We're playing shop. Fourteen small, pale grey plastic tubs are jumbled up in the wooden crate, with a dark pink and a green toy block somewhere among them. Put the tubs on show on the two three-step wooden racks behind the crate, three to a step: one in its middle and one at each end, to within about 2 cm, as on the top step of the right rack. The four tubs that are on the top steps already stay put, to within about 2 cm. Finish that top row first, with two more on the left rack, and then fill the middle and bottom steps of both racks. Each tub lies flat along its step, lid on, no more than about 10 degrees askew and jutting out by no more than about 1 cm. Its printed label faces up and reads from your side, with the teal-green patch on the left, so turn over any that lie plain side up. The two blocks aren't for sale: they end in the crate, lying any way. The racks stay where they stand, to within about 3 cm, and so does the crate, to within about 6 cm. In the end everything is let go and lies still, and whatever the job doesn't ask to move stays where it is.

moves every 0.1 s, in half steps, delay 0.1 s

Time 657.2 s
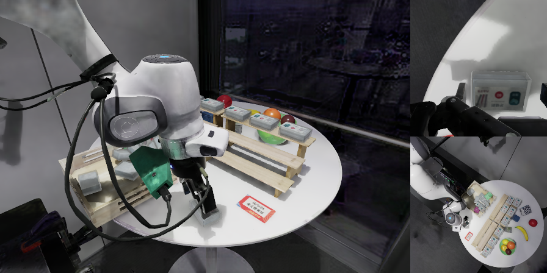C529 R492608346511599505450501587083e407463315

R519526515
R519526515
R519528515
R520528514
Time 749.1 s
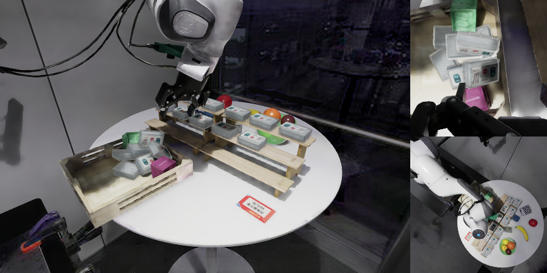C529 R473573401458589520580525555083e408467327

R438512510502520513500
R461510509506512506500
R478506512509508503500
R489502512508508500500
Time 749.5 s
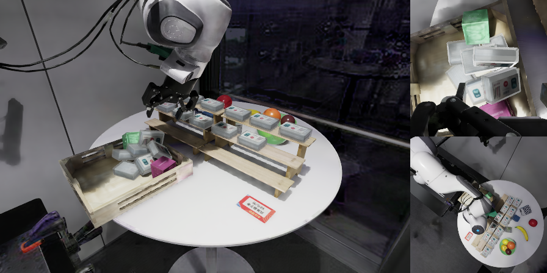C529 R464575401454586520582533546083e406465326

R493498513508508500500
R493496513508508500500
R493496513508508500500
R495498509507506498500
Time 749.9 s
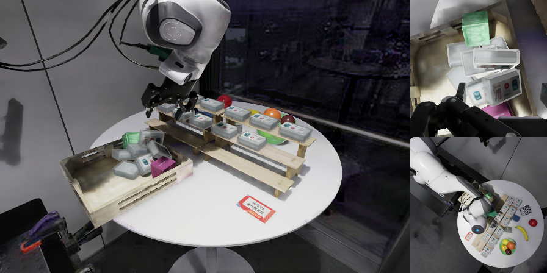C529 R464575402454586522583533545083e405465326

R494498506504502499500
R496498501
hold
hold
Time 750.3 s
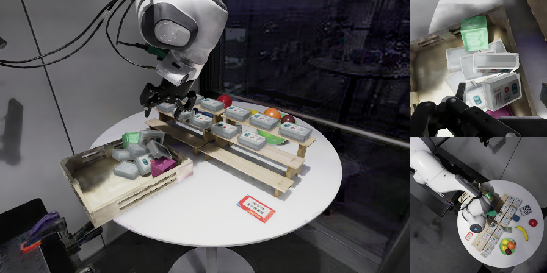C529 R463574403455586524584532544083e404464325

hold
hold
hold
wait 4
R493520507
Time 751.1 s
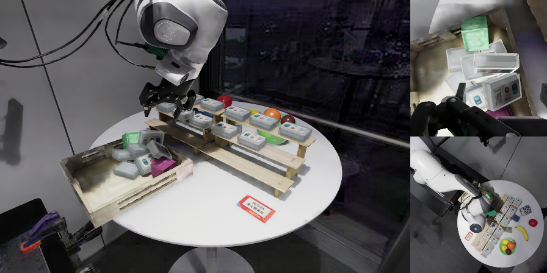C529 R463574403455586525584531544083e404464325

R483540512
R471564519
R462584525500500500500
R466580523
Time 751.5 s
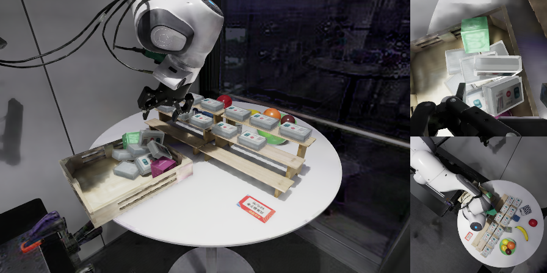C529 R461578404455586525584531545083e404465326

R472568520
R483546514
R490530513
R496518510
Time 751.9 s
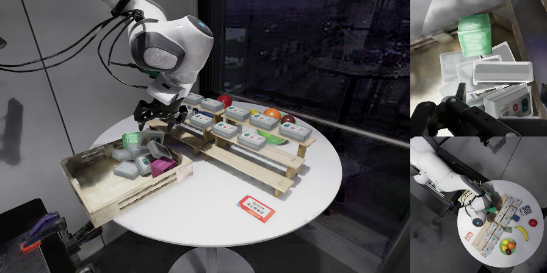C529 R456588406455586524584531545083e405466329

R497514509
R497512509
R496514510
R496514510
R496514510
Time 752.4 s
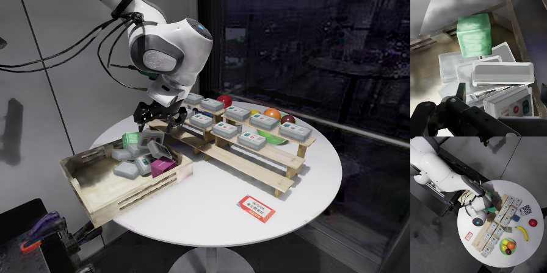C529 R456588406455586525584531545083e405466329

R496514507
R497514509
R496514507
R499512504
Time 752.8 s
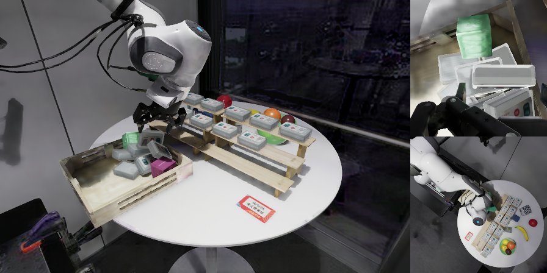C529 R455590407455586525584531545083e405466330

R500508503
R501504501
hold
R501500501
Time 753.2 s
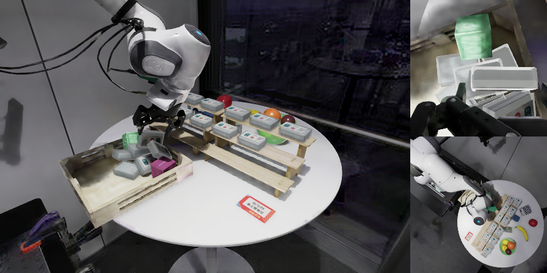C529 R454591408455586524584531545083e405467331

hold
R501502501
hold
R500502500
R500504500
R499506501
R494512503
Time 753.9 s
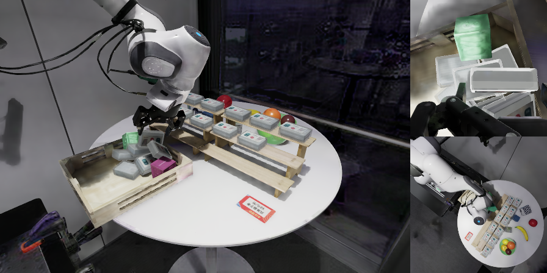C529 R454592408455586525584531545083e406467331

R490518504
R489520506
R489522506
R493514504
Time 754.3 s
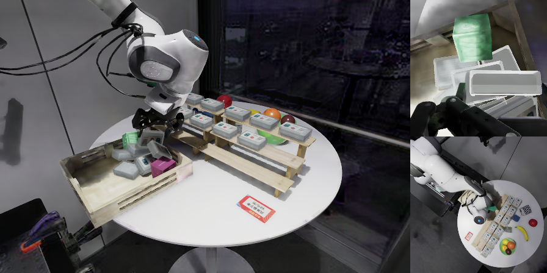C529 R453595409455586525584531545083e406468332

R496508501
hold
hold
hold
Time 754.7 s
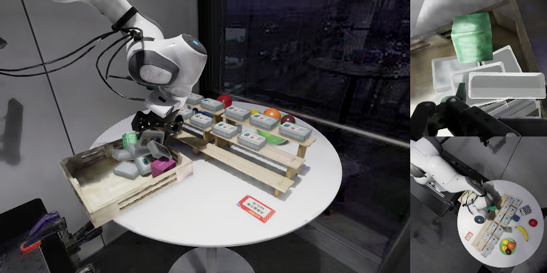C529 R452596409455586525584531545083e406468333

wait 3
R500498500501500501460
R500498500501500501460
R500498500500500500460
R500498497500500500460
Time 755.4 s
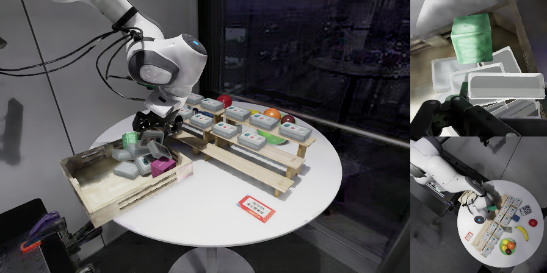C529 R452596409455586525584531545077e406468333

R500498497500500500460
R500498497500500500460
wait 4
R494474497
R490452496
R493418496
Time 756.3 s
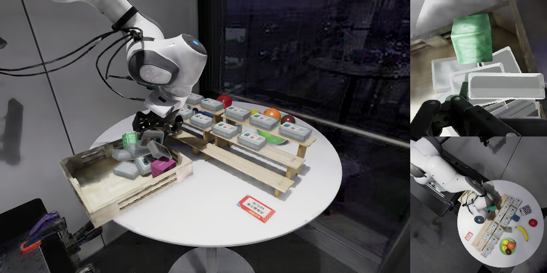C529 R452595410455586525584530545077e406468331

R493392493
R497394492
R501408490494502500490
R503442489492502500490
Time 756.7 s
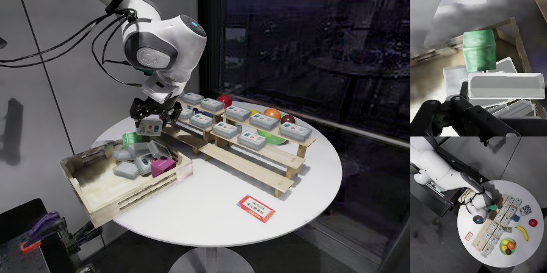C529 R452584411455585528584529546077e403465328

R503470489490500502490
R503490489489500500490
R503498489489500500490
R503498489489500500490
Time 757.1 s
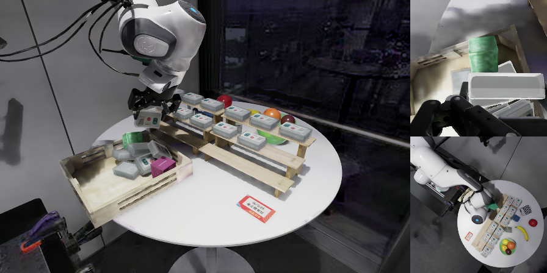C529 R452579410455584529584529546077e401463325

R503498491489500500490
R503496494492498500490
R503494500
R503496503
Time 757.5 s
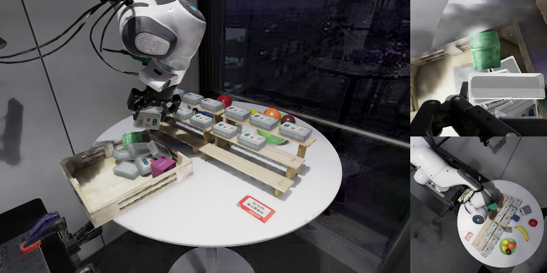C529 R452578409455586525584531545077e401463325

R503500503
R501504501
R501506501
R501506501
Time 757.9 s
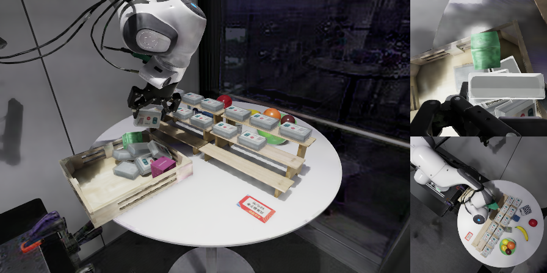C529 R452578409455586525584531545077e401463325

R501506501
R501504501
R501504501
hold
hold
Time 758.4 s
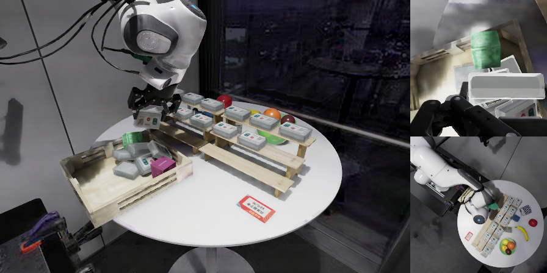C529 R452578409455586525584531544077e401463325

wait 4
R521500495504498496490
R542500488507494493490
R576500476517484480490
R604504464523474470490
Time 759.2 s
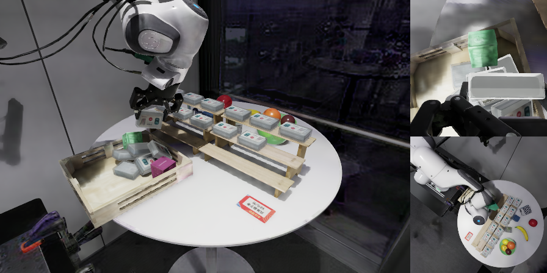C529 R456578408457586526584528547077e402464325

R621506455532464456490
R628506448536456446490
R625506448536448437490
R615506447535444431490
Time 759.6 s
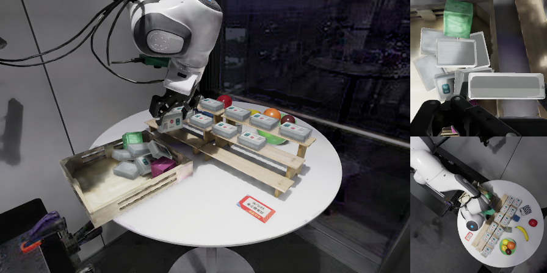C529 R476578402472590533574498567077e403464324

R602504449533442426490
R595500450533442423490
R588496452530442420490
R585490449525442419490
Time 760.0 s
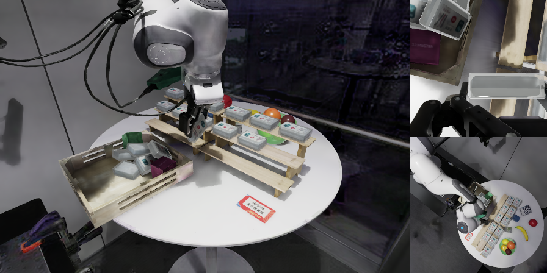C529 R494581396496591542542463583077e404464322

R578488448520446422490
R574486449516450423490
R567488453509456428490
R566494455506462431490
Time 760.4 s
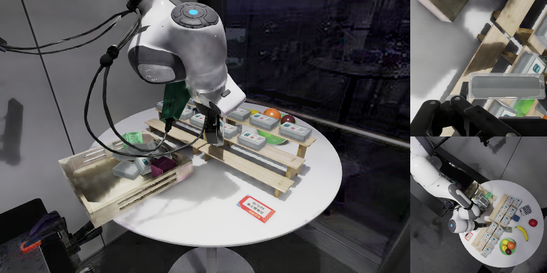C529 R508579391517583553499447585077e405464321

R563500458500468436490
R561506459499472441490
R564508462496474443490
R569506466495478445490
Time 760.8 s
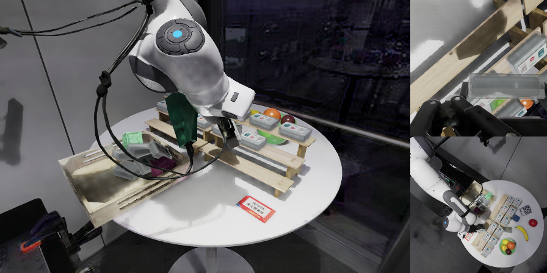C529 R515578387530576558470450581077e407464321

R570504470493482449490
R569504475492484451490
R569506472492486453490
R570506468492486453490
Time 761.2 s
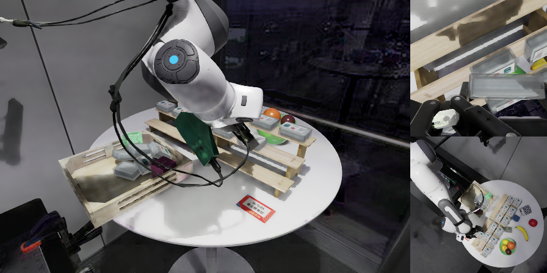C529 R526578384542566562445464576077e412467322

R571508463491486455490
R574508458492488456490
R576512459492490459490
R576514462494492461490
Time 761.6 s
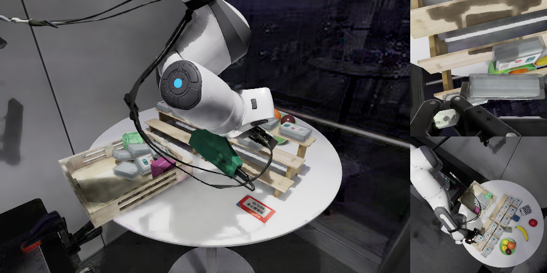C529 R535578381550559563433480571077e416469323

R572520469494494466490
R569528477494496469490
R561536489495498476490
R554544499497500483490
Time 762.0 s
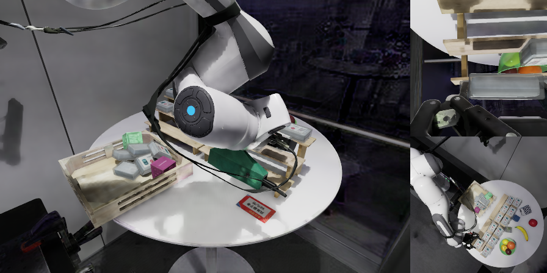C529 R545580378556551565426496567077e423474325

R544548503498502490490
R538548506499506496490
R533542504500506497490
R527536504501508499490
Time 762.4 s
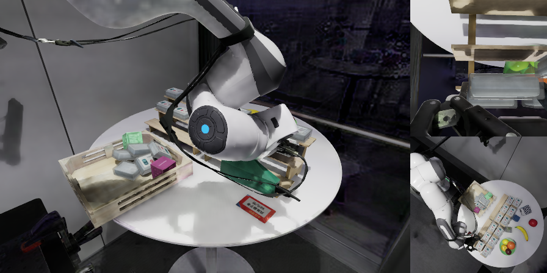C529 R551586381557550566424500565077e428479328

R520528502501508499490
R516524501500508500490
R510518498500506500490
R507512493500506500490e510506493
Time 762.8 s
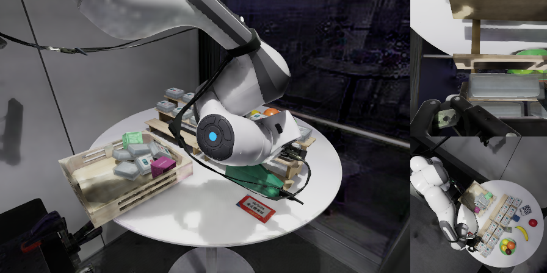C529 R553589383557549566424500565077e430482329

R504510490500506500490
R501508487501508501490
R501508484501508501490
R501508482500508500490
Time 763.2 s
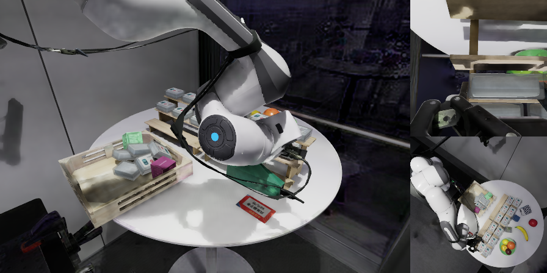C529 R553589384557549566424500565077e431483330

R501508482499508501490
R500506486
R497504494
R496500499
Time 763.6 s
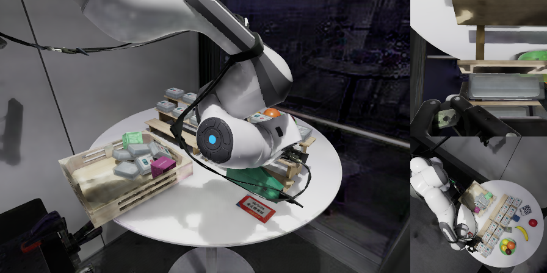C529 R554590381559549564426500568077e432483328

R496500501
R496498501
hold
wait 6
R497498500500500500514
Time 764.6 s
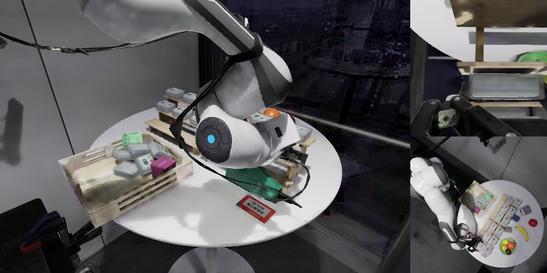C529 R554590382559549564427500568077e432483328

R497498500500500500507
R497498500500500500507
hold
hold
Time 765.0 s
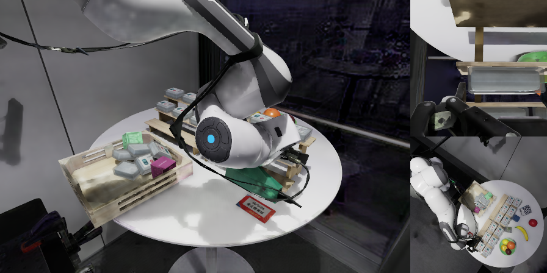C529 R554590382559549564427500568083e432483328

hold
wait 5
R490480490
R483462483
R460446475499498504500
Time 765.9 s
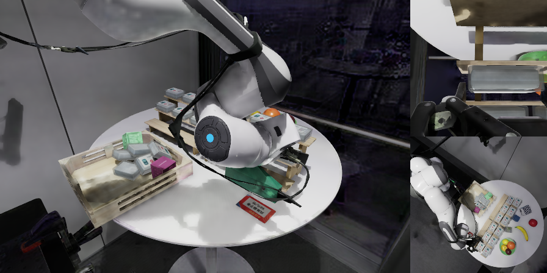C529 R553589381559549564427500568083e430481328

R440436470496498510500
R401444485491496524500
R371452501489496537500
R357464518487496546500
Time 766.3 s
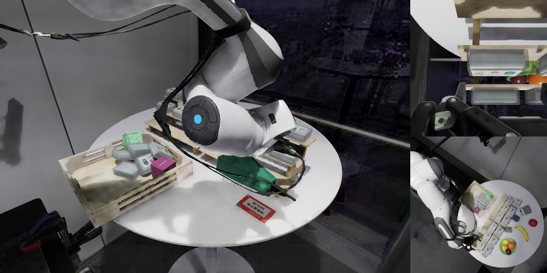C529 R544581377556556561427497569083e422474324

R358472527485496547500
R362478528483498550500
R368484525481500551500
R372488521480500553500
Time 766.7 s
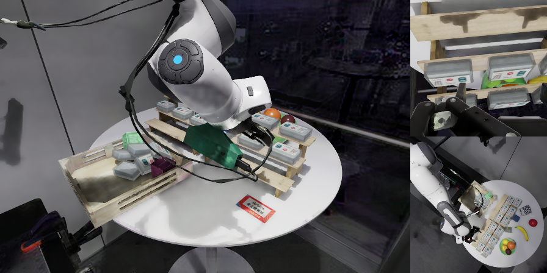C529 R524577381539573557428485568083e410466321

R403492512484502540500
R397490512484502543500
R384488508480502550500
R369484507476502560500
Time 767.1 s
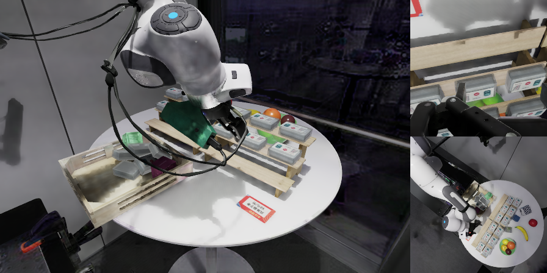C529 R510577384524583550432478570083e403462318

R359476508473504563500
R353472508471504561500
R354472507469504556500
R359476505468504550500
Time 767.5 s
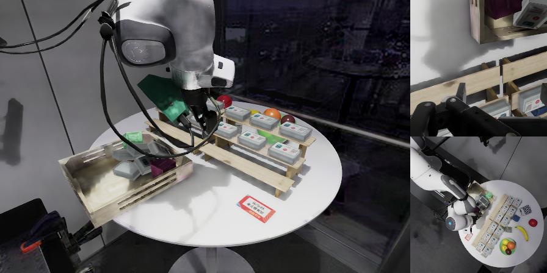C529 R488574387496591540441465573083e396459313

R380482506472504537500
R398488508476504527500
R435504504482504516500
R459520499483504509500
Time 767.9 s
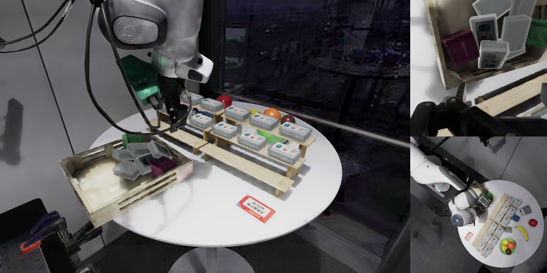C529 R467571390476592532449460576083e392458311

R481518493486502503500
R496512490487502502500
R507506490490502499500
R511502491490504499500
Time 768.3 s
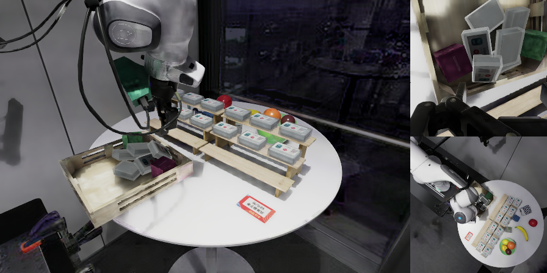C529 R463574390474592530450460577083e391458311

R511502491490504499500
R511502491490504499500
R511500494493502499500
R510498498
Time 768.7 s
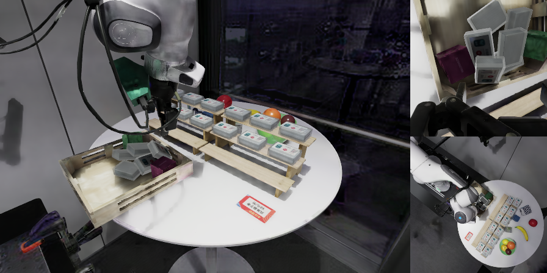C529 R464574389475593528451463579083e391458311

R508498500
R508498500
R507498501
R504500501
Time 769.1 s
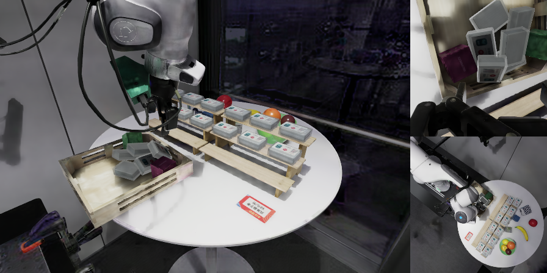C529 R465574389476593527451464579083e391458311

hold
hold
R499504501
R500504500
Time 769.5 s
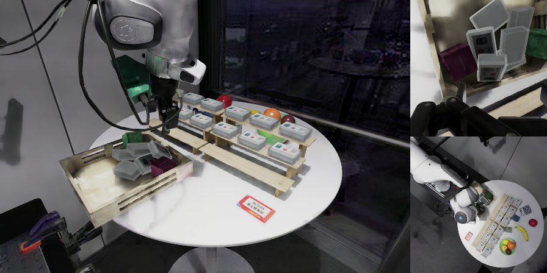C529 R465573389476593527451464579083e391458311

R501504501
R501504501
R501504501
hold
